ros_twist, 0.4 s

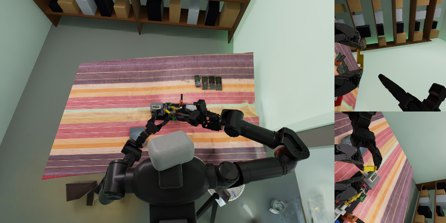R 350 -59 333, 42 73 -55, 73 -63 -28, 28. L 376 3 287, 67 -71 21, -69 -70 -17, 48. Camera 66 0 1286, 30 0 -96, -5 -100 -2

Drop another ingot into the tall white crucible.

right_twist: {linear: {x: 0.000, y: 0.000, z: 0.000}, angular: {x: 0.00, y: 0.00, z: 0.00}}
right_gripper: {position: 0.029}
left_twist: {linear: {x: 0.003, y: -0.010, z: 0.007}, angular: {x: -0.02, y: -0.03, z: 0.00}}
left_gripper: {position: 0.004}
